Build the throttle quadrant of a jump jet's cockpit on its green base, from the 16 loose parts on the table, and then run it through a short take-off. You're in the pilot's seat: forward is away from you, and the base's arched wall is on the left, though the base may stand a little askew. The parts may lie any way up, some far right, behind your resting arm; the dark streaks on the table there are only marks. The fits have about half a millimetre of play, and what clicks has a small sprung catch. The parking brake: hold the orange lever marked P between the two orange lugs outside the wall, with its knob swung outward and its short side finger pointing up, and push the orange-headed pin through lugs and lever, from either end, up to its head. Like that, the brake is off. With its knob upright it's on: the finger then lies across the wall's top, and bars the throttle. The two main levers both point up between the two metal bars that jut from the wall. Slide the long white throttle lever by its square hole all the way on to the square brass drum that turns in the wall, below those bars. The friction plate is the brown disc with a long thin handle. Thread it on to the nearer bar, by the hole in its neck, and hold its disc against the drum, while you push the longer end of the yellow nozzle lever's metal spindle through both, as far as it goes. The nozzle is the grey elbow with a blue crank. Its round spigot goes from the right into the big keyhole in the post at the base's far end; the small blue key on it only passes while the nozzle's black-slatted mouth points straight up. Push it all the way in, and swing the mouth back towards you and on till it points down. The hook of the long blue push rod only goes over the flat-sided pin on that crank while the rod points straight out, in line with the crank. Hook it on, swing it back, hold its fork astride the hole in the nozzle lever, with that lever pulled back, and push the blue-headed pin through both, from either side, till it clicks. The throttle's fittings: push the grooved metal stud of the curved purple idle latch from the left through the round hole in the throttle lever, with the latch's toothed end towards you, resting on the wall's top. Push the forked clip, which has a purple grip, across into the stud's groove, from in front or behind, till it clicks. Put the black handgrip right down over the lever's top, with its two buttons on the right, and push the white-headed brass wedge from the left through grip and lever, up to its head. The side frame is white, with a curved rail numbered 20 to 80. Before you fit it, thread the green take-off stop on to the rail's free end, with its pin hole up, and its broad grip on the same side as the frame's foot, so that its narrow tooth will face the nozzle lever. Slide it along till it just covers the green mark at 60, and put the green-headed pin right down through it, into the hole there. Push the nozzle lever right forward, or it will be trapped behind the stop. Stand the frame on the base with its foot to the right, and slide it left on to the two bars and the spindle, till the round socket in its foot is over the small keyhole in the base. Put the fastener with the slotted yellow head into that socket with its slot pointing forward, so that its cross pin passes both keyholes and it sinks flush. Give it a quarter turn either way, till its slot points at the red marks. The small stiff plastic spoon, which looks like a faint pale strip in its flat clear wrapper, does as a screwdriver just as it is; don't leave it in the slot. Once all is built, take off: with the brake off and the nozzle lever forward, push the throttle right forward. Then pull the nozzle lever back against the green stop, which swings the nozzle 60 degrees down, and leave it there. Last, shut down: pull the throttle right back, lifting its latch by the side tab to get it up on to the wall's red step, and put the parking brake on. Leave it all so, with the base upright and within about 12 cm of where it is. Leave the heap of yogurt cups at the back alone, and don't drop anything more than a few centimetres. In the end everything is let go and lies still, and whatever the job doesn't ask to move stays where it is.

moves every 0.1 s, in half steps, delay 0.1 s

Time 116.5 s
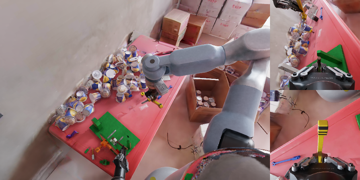C553 R520688364510599509415513450010e598581357 L487701309505542591544581460009e421616201

R411522404474474492491
R407526406476474493491e351468508
R403528411476474493491
R413530425479478492491
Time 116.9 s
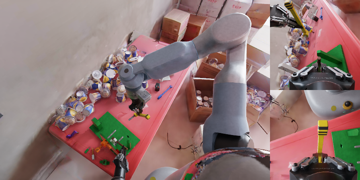C553 R500692343514599493426505433010e570573359 L487701309505542591544581460009e421616201

R418532436482482495491
R439530455486488495491e419534507
R456526469490492498491e446540511
R479540485494498498491
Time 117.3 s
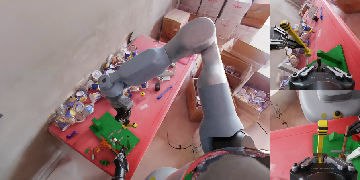C553 R487698333518597484433500425010e551577360 L487701309505542591544581460009e421616201

R493556493
R504556498
R505546496e494540515
R502526497e501528513
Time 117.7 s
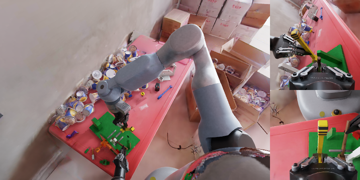C553 R486708333518597484434500425010e546582362 L487701309505542591544581460009e421616201

R505510496
hold
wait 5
R497500493
R494500488500498500491
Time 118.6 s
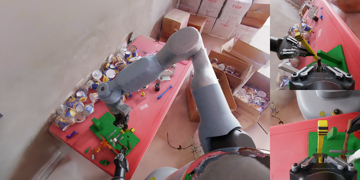C553 R486709332518597483433500426010e546585363 L487701309505542591544581460009e421616201

R495498489
R497500493
hold
hold
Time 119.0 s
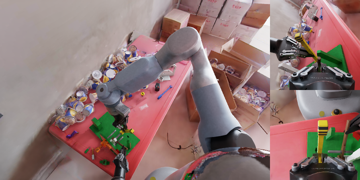C553 R485709331518597484434500425010e545585362 L487701309505542591544581460009e421616201

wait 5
R498500496
R495500494
R493498493
R496498495
R496500495e501514506
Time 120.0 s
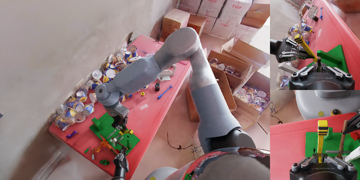C553 R484709330518597484434500425010e544585362 L487701309505542591544581460009e421616201

R495500494e500516507
R496500492
R496500495
R496500495
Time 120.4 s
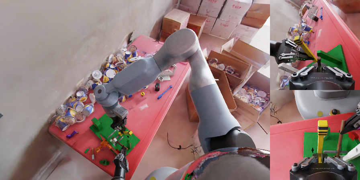C553 R483709329518597483434500425010e544587363 L487701309505542591544581460009e421616201

R495500494
R496500492e498514506
R496500495e501518506
R496500495
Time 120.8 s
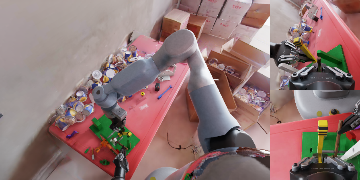C553 R482709327518597484434500425010e543588363 L487701309505542591544581460009e421616201

R496500495
R495500494
R495500494
R495500494
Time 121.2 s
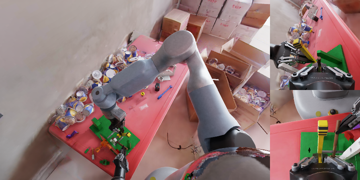C553 R481709326518597484434500425010e542589363 L487701309505542591544581460009e421616201

R496500492e498516506
R494500491e498518506
R496500495
R496500495
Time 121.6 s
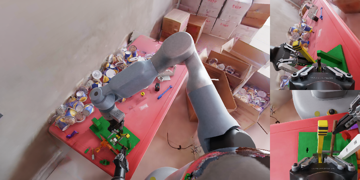C553 R480709325518597484434500425010e541591363 L487701309505542591544581460009e421616201

R495500494
R493500493
R496500495
R496500495e499514504
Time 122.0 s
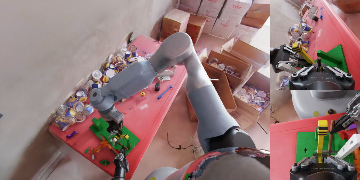C553 R479709324518597484434500425010e540591363 L487701309505542591544581460009e421616201

R495500494e498516503
R495500494
R496500495
R495500494
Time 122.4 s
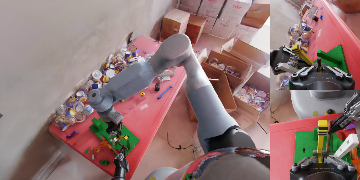C553 R478709323518597484434500425010e540593364 L487701309505542591544581460009e421616201

R493500493
R493500493
R500500500
R500500500
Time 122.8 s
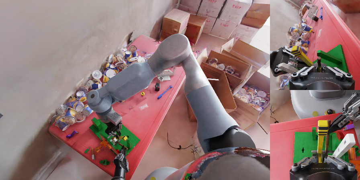C553 R477709322519597484434500425010e539593363 L487701309505542591544581460009e421616201

hold
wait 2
R500500500500500500514 L498500499500500500514
R500500500500500500511 L498500499500500500511
R500500500500500500508 L500500500500500500509
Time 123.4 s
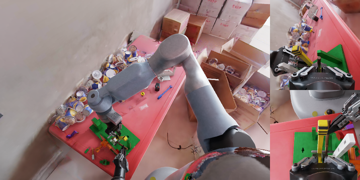C553 R477709322518597483434500425018e539593363 L485701309504542591543581461017e421616201

L507498497
L507498497
L507500497
L507500497
R497482505 L506492480
R493464507 L506484463
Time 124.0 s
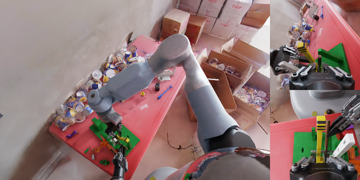C553 R478708322519597483434500425019e539592363 L485700308504542591543581461018e421615199

R488456511 L510480458
R488458511 L511480459
R493476507 L510486475
R495490504 L510494490
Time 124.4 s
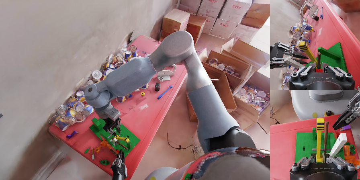C553 R475700324518597483434500425019e540589362 L484697302504542591543581461018e421612194

L509498497
L512500496
L511498498
L508500498
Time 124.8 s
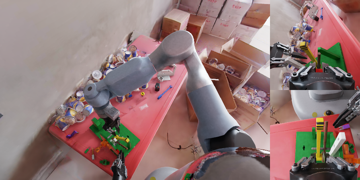C553 R475700324518597483434500425019e540589362 L485697302504542591543581461018e421612193

L507500497
L507498497
L507498497
L507498497
L507500497
L507500497
L506500499
L504500501
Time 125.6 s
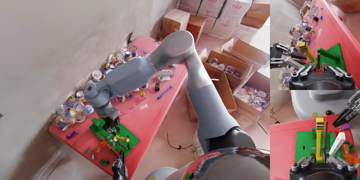C553 R475700324518597484434500425019e541588362 L486697301505542591543581460018e421612193

L504500501
L506500499
L504500498
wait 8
R517492514505504506524
R533484530509510511524
R558476553515518520517
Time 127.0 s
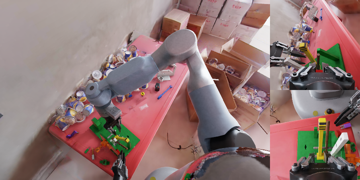C553 R478698327514598487431500427039e551588364 L486697301505542591544581460018e421612193

R574474568522522528505
R591472580526526533500
R594472585529526535500e717546490
R594476589529524535500e716586470
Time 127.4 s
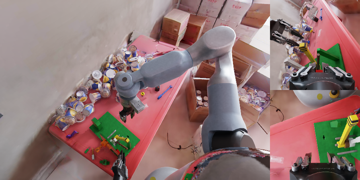C553 R494693348490599507419496442043e586596364 L486697301505542591544581460018e421612193

R588480588530522533500
R582484589530522533500
R576484587530520533500
R576486594530518531500
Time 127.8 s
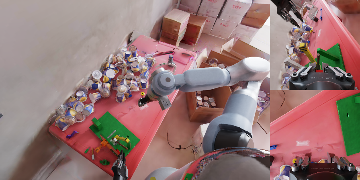C553 R512689370471590534412490453043e622625349 L486697301505542591544581460018e421612193

R577486602531518529500
R581492607532518524500e568600345
R583496609530516521500e555554361
R588500612529514515500
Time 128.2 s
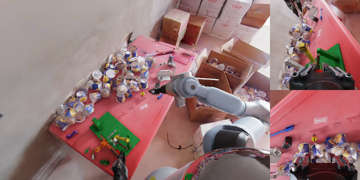C553 R527685394461571558410484459043e639654321 L486697301505542591544581460018e421612193

R589504618528512512500
R586506618523510509500e526484448
R587508621521510505500e531450483
R589510625520506499500
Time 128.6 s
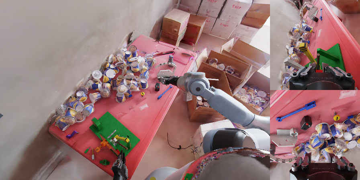C553 R543684418460555573409485462043e643656308 L486697301505542591544581460018e421612193

R586514625515504496500
R585514630512502494500e509446543
R583514630510498492500e505436557
R578518615504496488500
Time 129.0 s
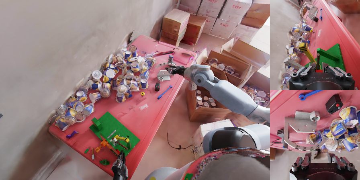C553 R557685443460549578409491459043e645647314 L486697301505542591544581460018e421612193

R570520602501496488500
R555516592500494490500
R552520583497494491500
R550524586494490488500
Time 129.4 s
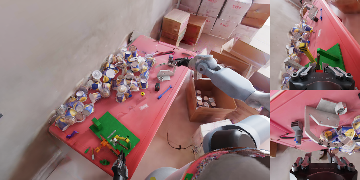C553 R567689462459552575412497453043e641637327 L486697301505542591544581460018e421612193

R551528591490488486500e457434587
R548532592487486484500e439428599
R543540586485484483500
R537536567489488485500
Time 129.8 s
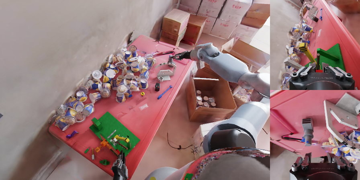C553 R571695478454562563419500441043e630625345 L486697301505542591544581460018e421612193

R535532548491492489500
R519534528491492492500
R517536521494494488500
R516542509497498491500
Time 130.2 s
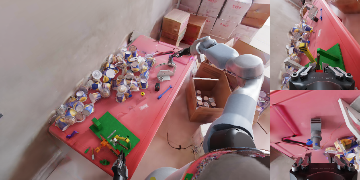C553 R572700485453568557423499436043e615616358 L486697301505542591544581460018e421612193

R516546501
R512534496
R505514496
hold
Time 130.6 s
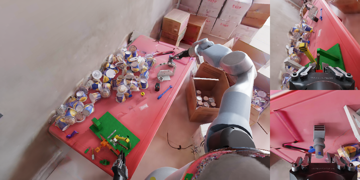C553 R574706486455569557423501437043e610615362 L486697301505542591544581460018e421612193

hold
hold
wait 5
R499504502
R497506505
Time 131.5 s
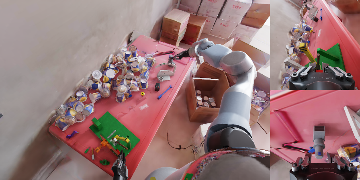C553 R574706485455569557423501437043e609615362 L486697301505542591544581460018e421612193

R495508504
R495508504
R499506502
R498506503
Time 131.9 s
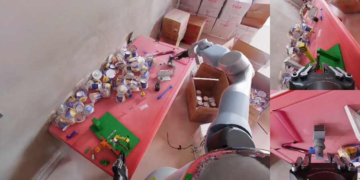C553 R573708486455569557423501437043e607615363 L486697301505542591544581460018e421612193

R497506505
R495508504
R497508505
R498506503
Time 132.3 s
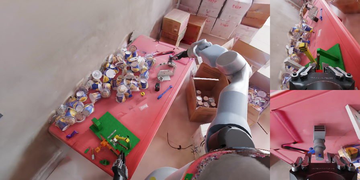C553 R572709487455569557423501437043e605616364 L486697301505542591544581460018e421612193

R495506504
R494506505502502501500
R492506504
R493508503
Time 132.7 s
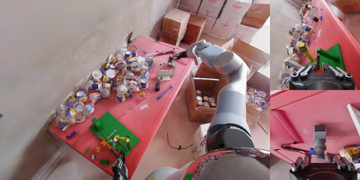C553 R572710488455568558422502438043e603617365 L486697301505542591544581460018e421612193

R493506503500498500460
R497502501500498500460
R502500501500500500468
R499500502500500500477
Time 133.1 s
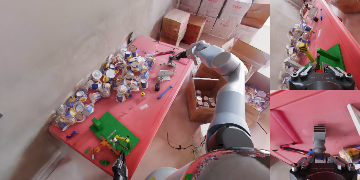C553 R571711488455568557422501437024e602617365 L486697301505542591544581460018e421612193

R499500502500500500477
R497498501500500500477
R497496501
R497492501
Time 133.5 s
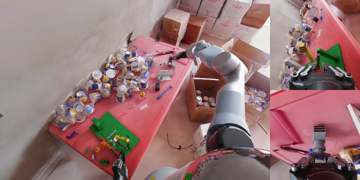C553 R571710488455568557422501437024e602617365 L486697301505542591544581460018e421612193

R500490500
R500488500
R500492500
R499492502
